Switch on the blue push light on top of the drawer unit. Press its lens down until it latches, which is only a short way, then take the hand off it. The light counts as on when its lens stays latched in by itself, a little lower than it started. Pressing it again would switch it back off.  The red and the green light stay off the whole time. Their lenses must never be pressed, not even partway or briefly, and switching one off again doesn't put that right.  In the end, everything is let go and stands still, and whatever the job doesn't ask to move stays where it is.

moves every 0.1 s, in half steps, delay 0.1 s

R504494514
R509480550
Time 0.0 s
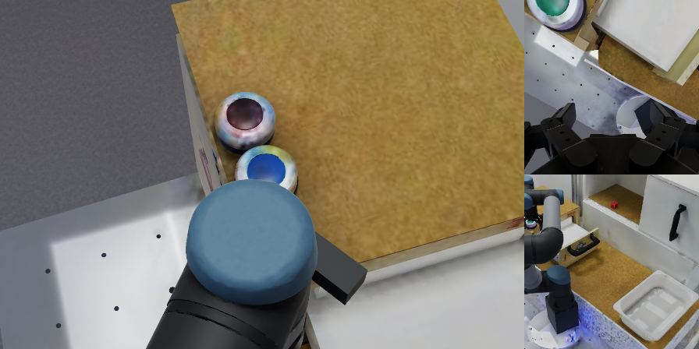C563 R501674293500600499577499436085

R517466606
R522456669
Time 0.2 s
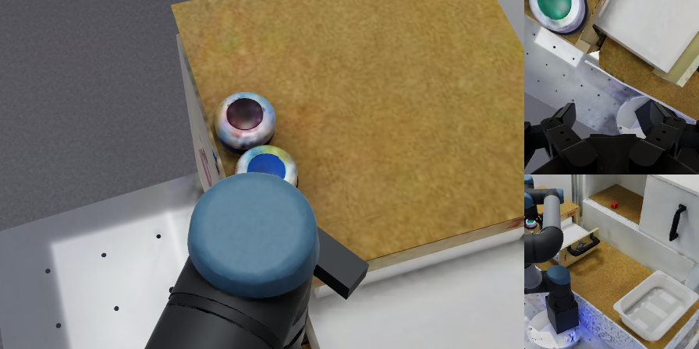C563 R501673294500600499577499436085

R525456723
R520468761503500501500
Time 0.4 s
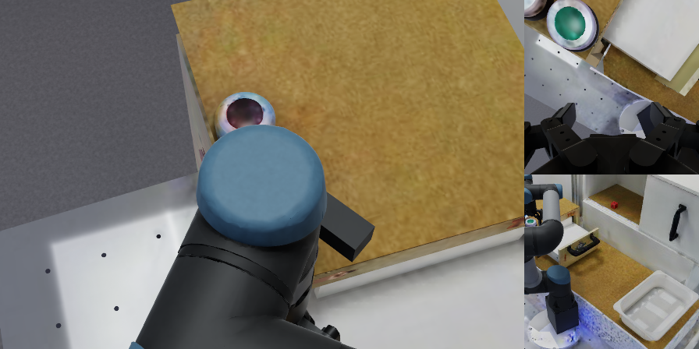C563 R503670303500600499577499436085

R513482712
R506500711
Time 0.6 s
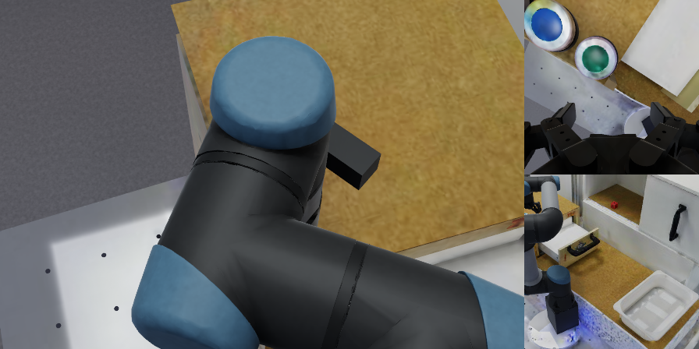C563 R504667318500600499577499436085

R499514692
R495518659
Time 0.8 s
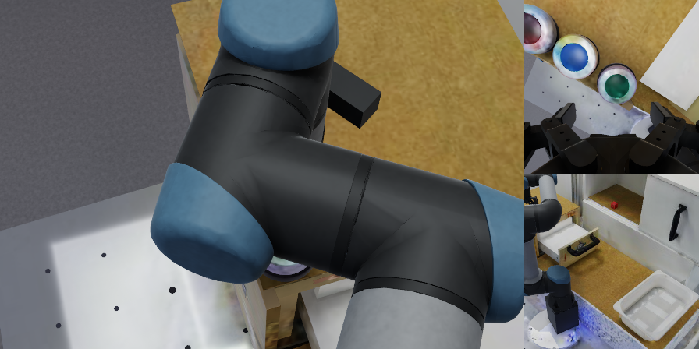C563 R505666331500600500577500436085

R494516614
R496514570
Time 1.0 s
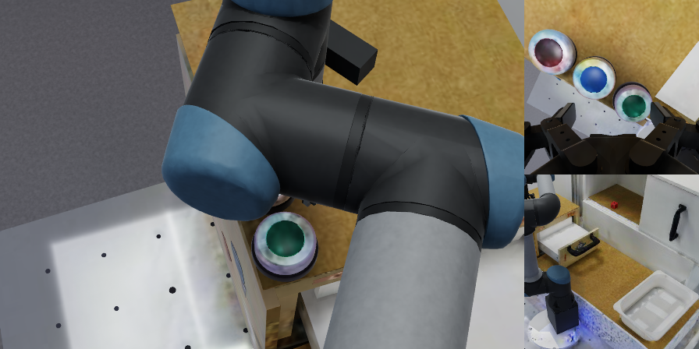C563 R505667339500600500577500436085

R497508537
R497506518
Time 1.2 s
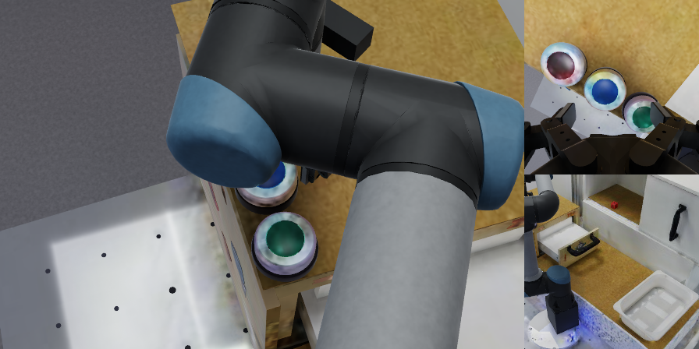C563 R505668346500600500577500436085

R498504508
R498504504
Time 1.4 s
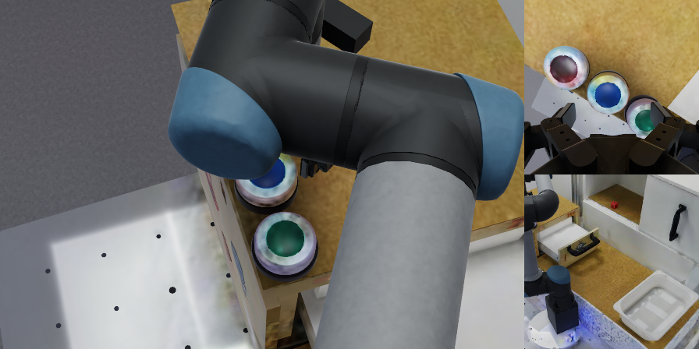C563 R505668348500600500577500436085

R498502501
hold
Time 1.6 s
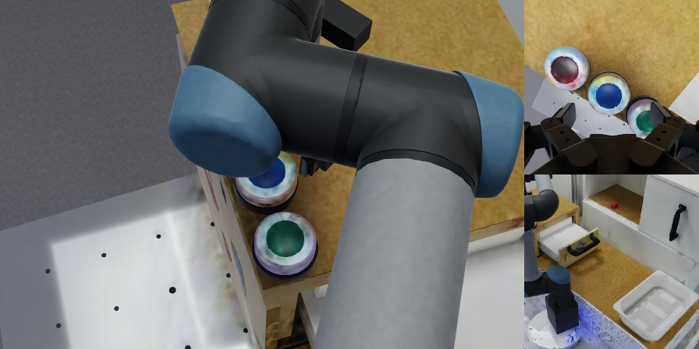C563 R505668348500600500577500436085

hold
hold
R497510499500500500460
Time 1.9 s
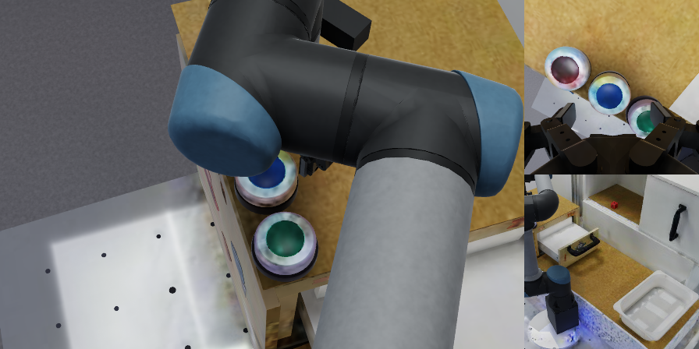C563 R505669348500600500577500436085

R495518499500500500460
R493522500500500500460
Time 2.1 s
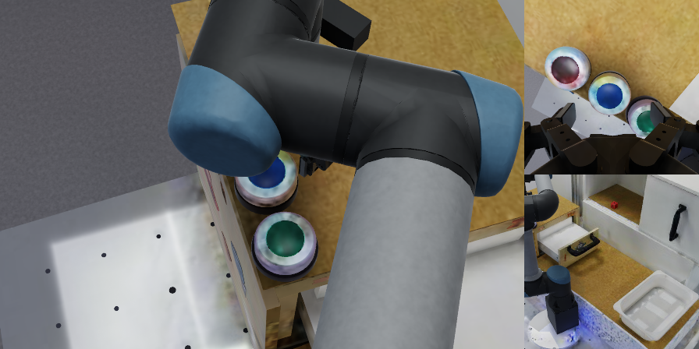C563 R505669348500600500577500436085

R493526500
R493528500500500500460
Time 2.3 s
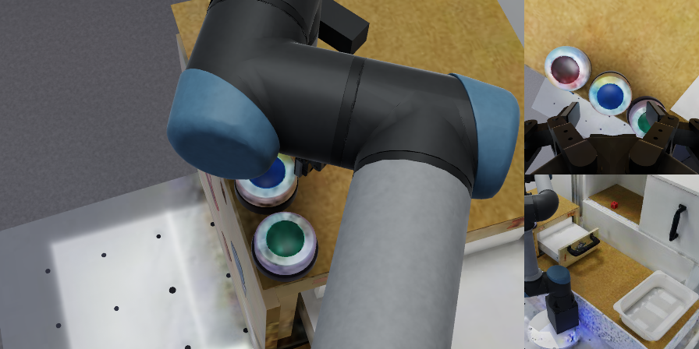C563 R504670348500600500577500436068

R493528500500500500460
R495526499500500500460
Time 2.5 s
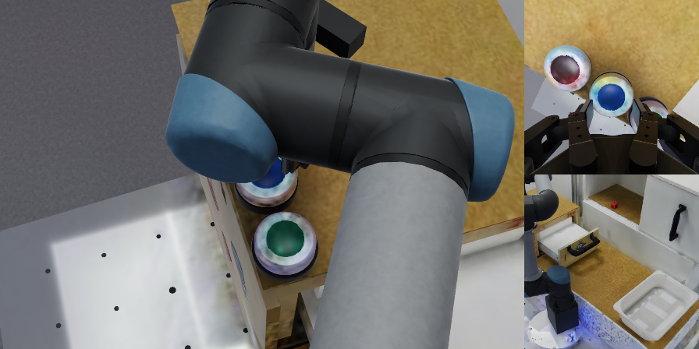C563 R504671349500600500577500436046

R496526498500500500460
R497524499498500501460
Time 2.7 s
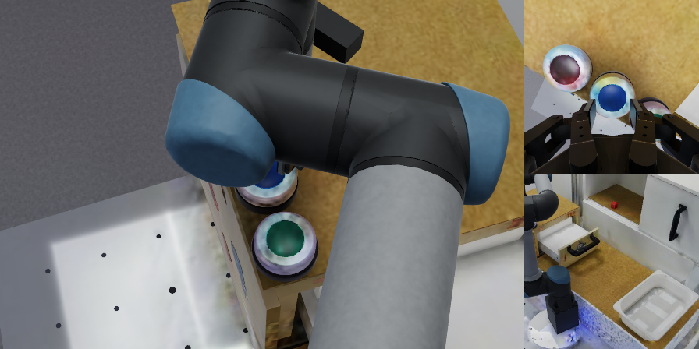C563 R503672349500600501577500436040

R499522498498500501472
R499522498498500501487
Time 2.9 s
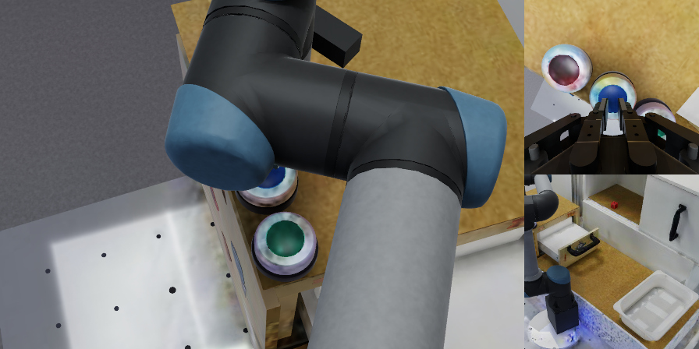C563 R503674349500600501577500436009

R499520498498500501494
R499518498
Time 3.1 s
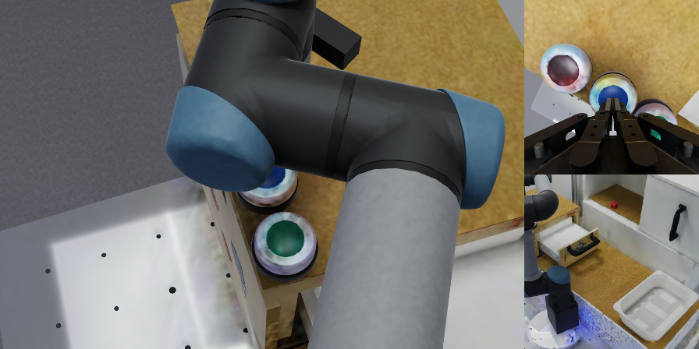C563 R503675349500600500577500436002

R499516498
R499516498
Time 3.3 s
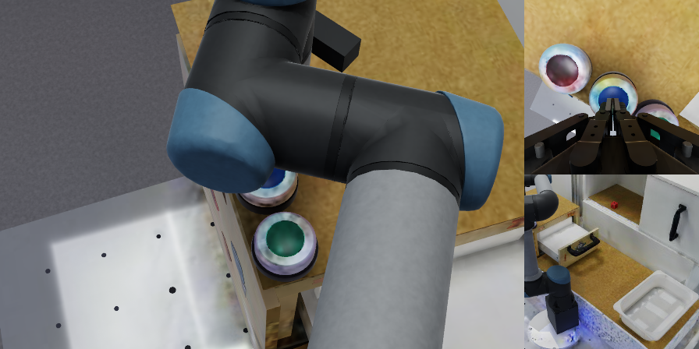C563 R503676349500600500577500436001

R501514497
R501514497
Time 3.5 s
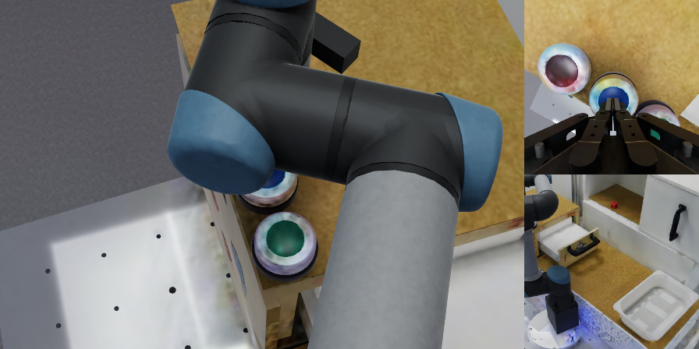C563 R503676349500600500577500436001

R501512497
R501512497
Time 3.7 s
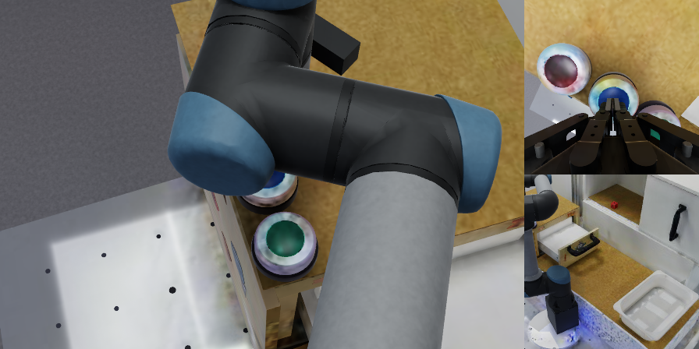C563 R503677349500600500577500436001

R501512497
R501512497
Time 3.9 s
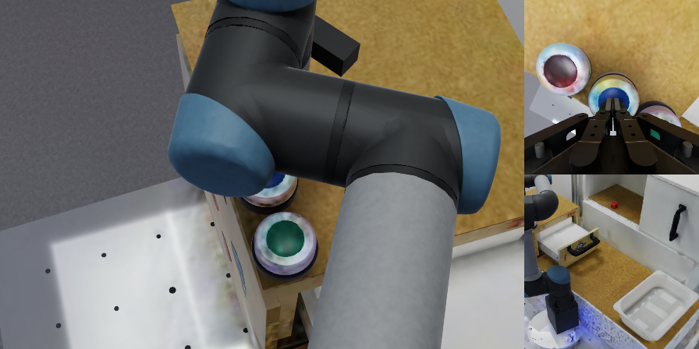C563 R503677349500600500577500436001

R501512497
R501512497
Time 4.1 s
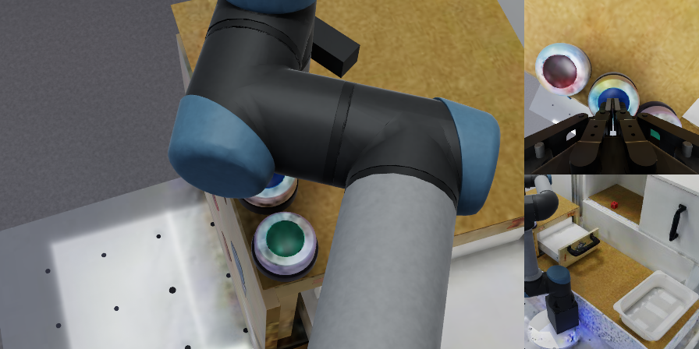C563 R503678349500600500577500436001

R501510497
R501510497
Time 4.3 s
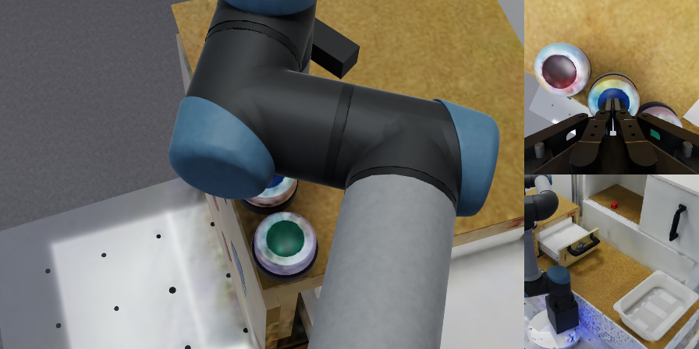C563 R503678349500600500577500436001

R501510497
R501510497
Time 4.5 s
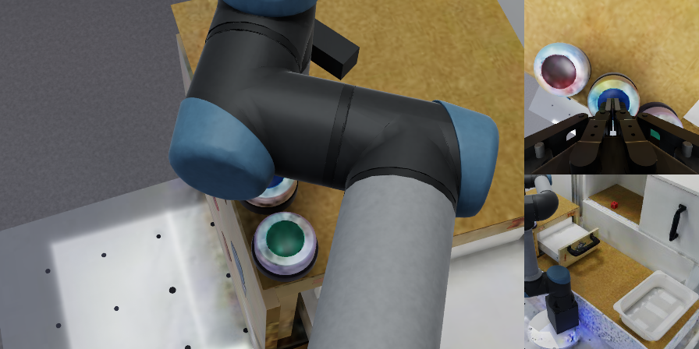C563 R503678349500600500577500436001

R501510497
R501508497
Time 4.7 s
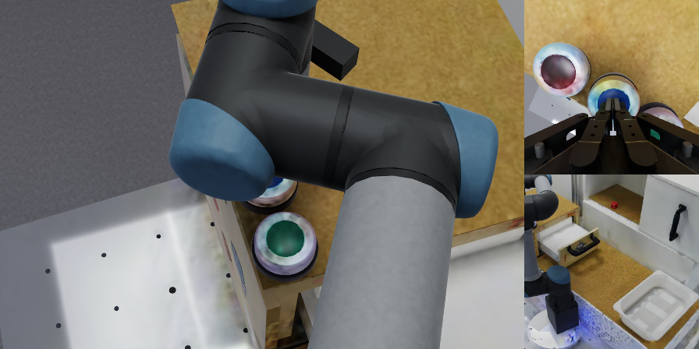C563 R503679349500600500577500436001

R501508497
R501508497
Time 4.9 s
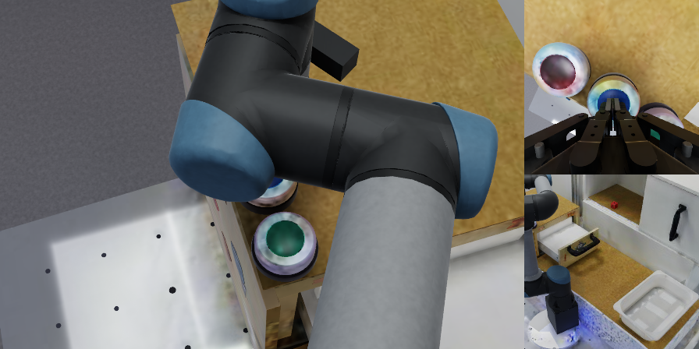C563 R503679349500600500577500436001

R501508497
R501506497
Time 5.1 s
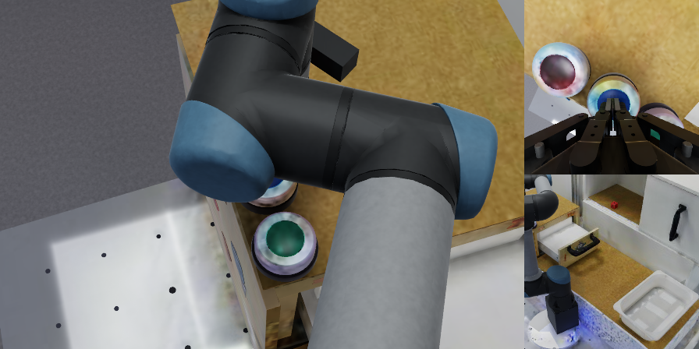C563 R503679349500600500577500436001

R501506497
R501504497
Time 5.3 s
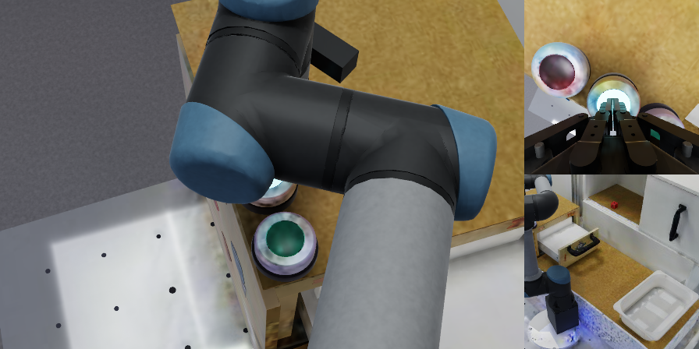C563 R503680349500600500577500436001

hold
R499490498
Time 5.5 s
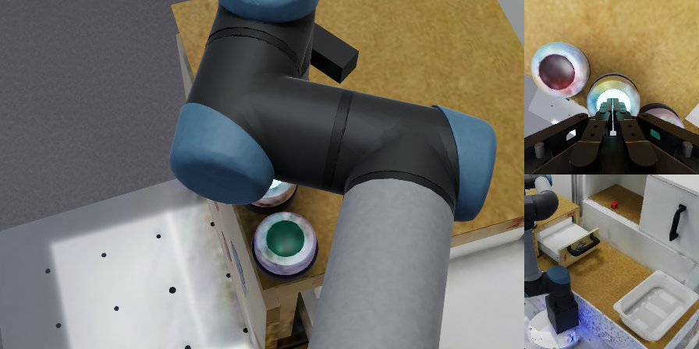C563 R503680349500600500577500436002

R499478498
R501470497
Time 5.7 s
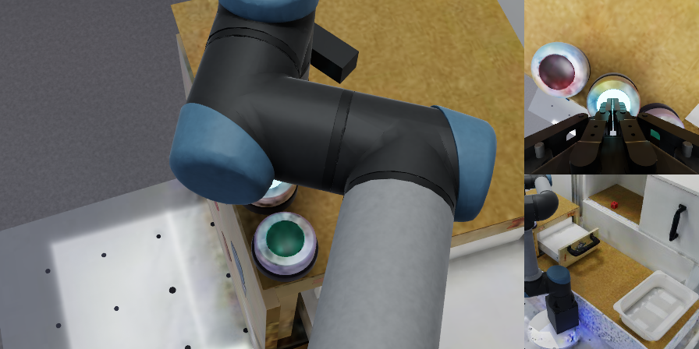C563 R503680349500600500577500436002

R500460500499500498540
R500452500502500499540
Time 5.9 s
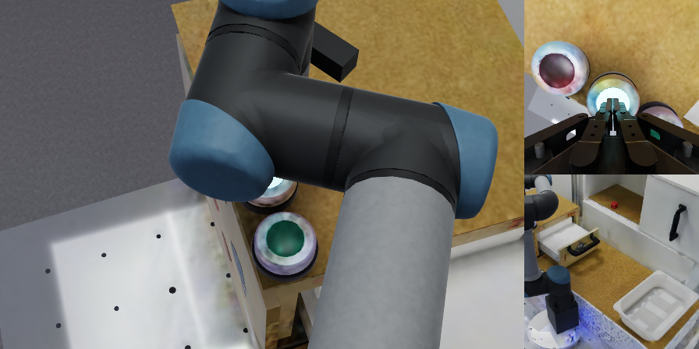C563 R503679348499600499577500436002

R501446502502500499540
R501442502502500499540
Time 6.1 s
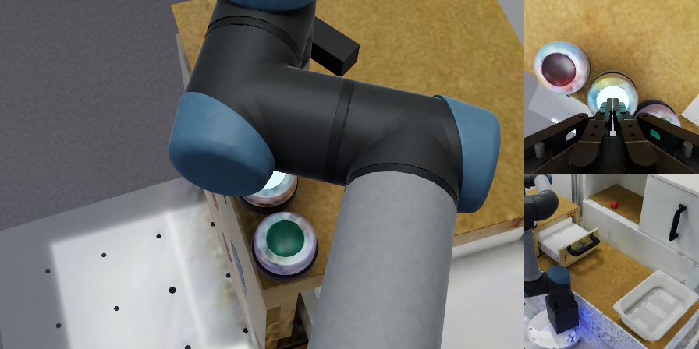C563 R503677348499600499577500436002

R501440502502500499540
R501446502502500499540
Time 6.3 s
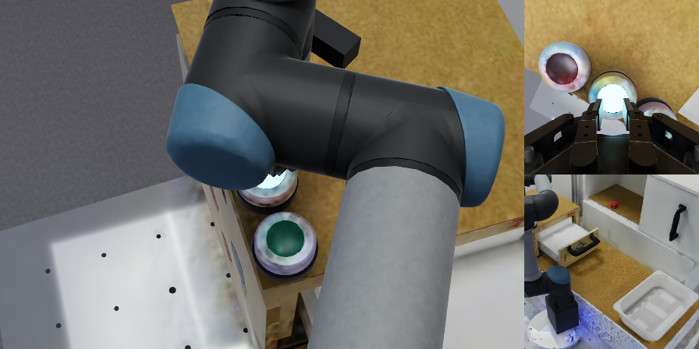C563 R503674348499600499577500436032

R500458500502500499540
R500470500502500499540
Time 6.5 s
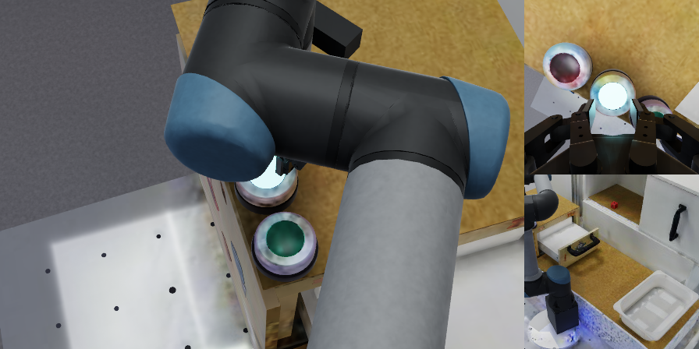C563 R503672348499600499577500436041

R500478500502500499539
R500482500502500499528
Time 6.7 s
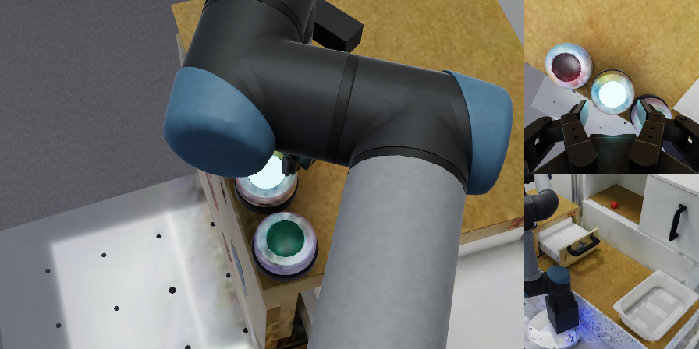C563 R503670348499600499577500436065

R500486500502500499513
R500488500
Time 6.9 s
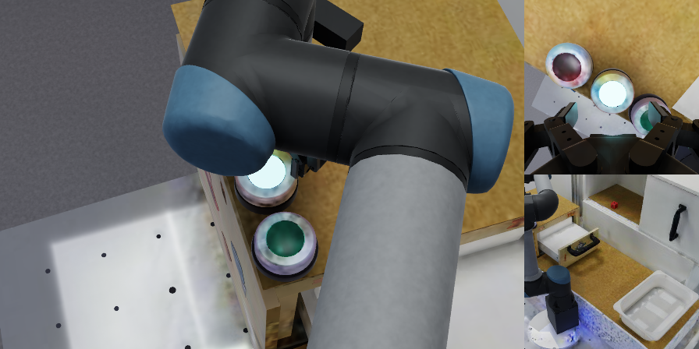C563 R503670348500600499577500436081

R500490500
R500494500
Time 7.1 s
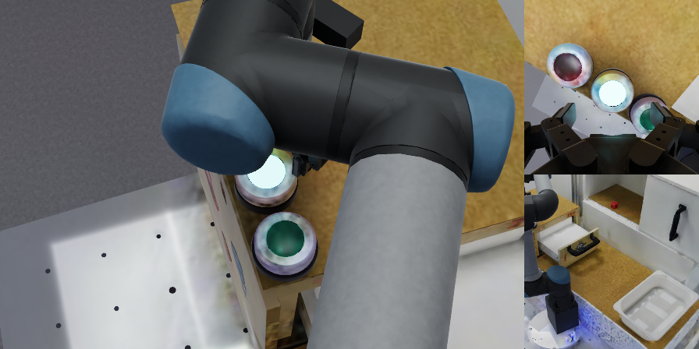C563 R503669348500600499577500436085

hold
hold
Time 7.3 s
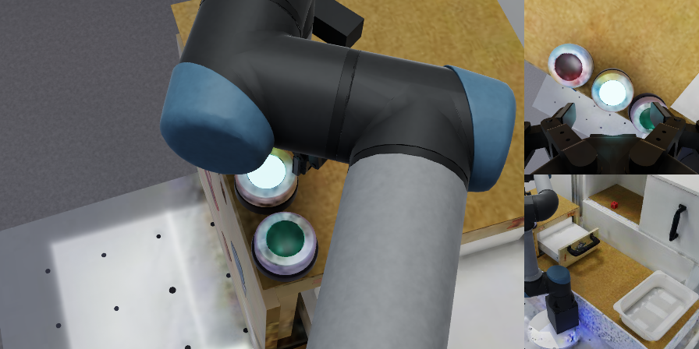C563 R503668348500600500577500436085

hold
hold
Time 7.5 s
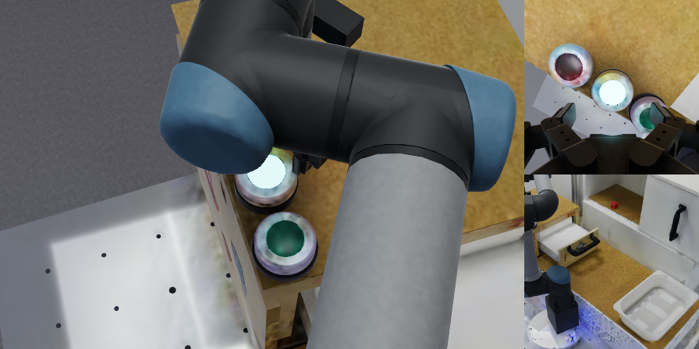C563 R503668348500600500577500436085

hold
hold
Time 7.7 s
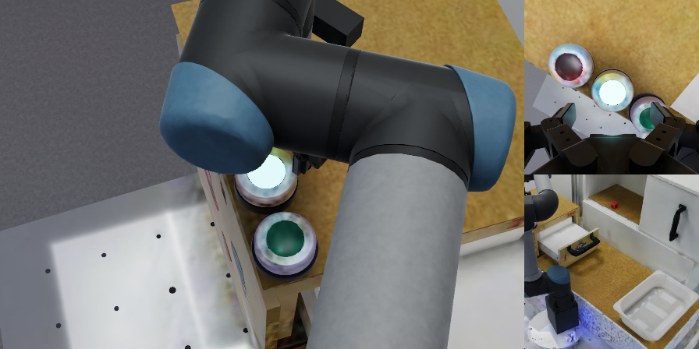C563 R503668348500600500577500436085

hold
hold
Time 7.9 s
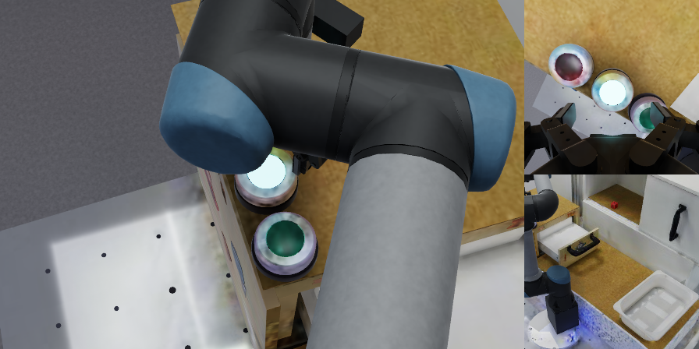C563 R503668348500600500577500436085

hold
hold
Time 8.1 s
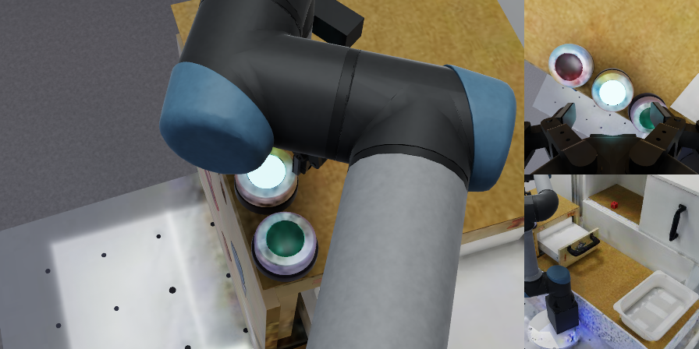C563 R503668348500600500577500436085

hold
hold
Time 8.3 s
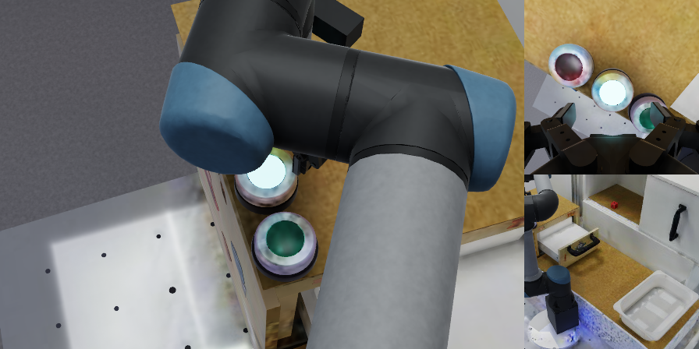C563 R503668348500600500577500436085

hold
hold
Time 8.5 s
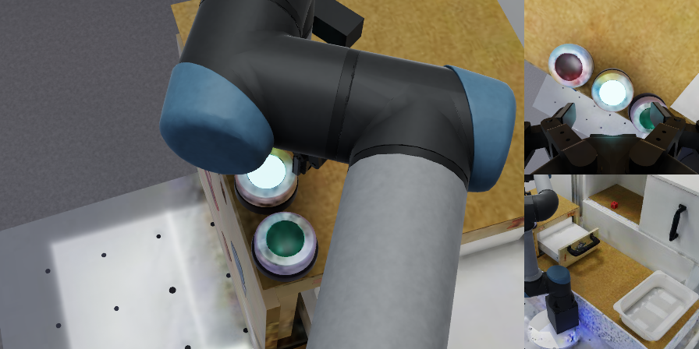C563 R503668348500600500577500436085

done
